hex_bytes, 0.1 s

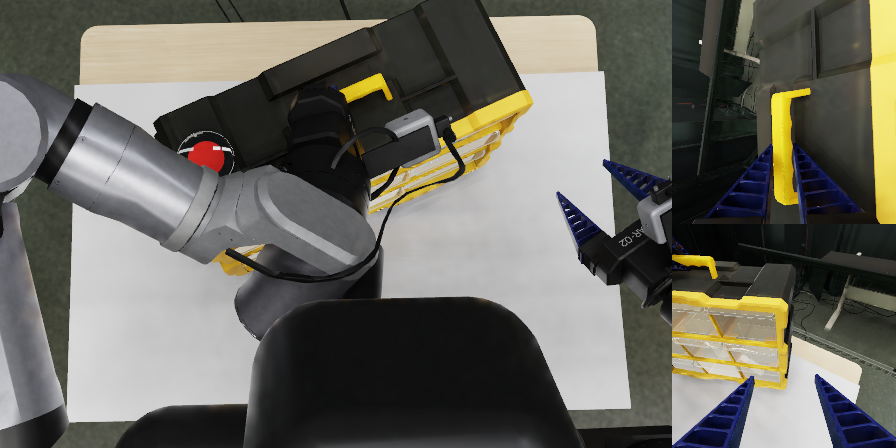R 273 893 193, -52 41 75, 82 0 57, 62. L 1 856 275, 13 66 74, 30 68 -67, 21. Camera 1208, 0 99 16, 100 0 0

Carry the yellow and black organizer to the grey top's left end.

800800800800800800662800800800800800800FFF
